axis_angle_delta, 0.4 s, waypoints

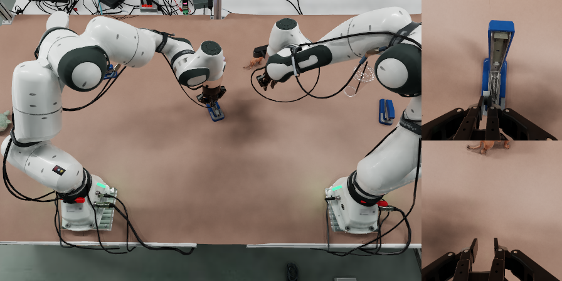R 459 -224 91, -1 -1 -100, 32 -95 0, 32. L 388 31 63, -1 -1 -100, 41 -91 1, 10. Camera -286 19 1137, 42 1 -91, 1 -100 -1

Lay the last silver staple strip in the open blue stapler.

right position: 0.0 0.0 0.0; gripper: 3.2
left position: -0.3 -1.4 -0.2; rotation: -0.13 0.70 -0.70 4.1; gripper: 0.0
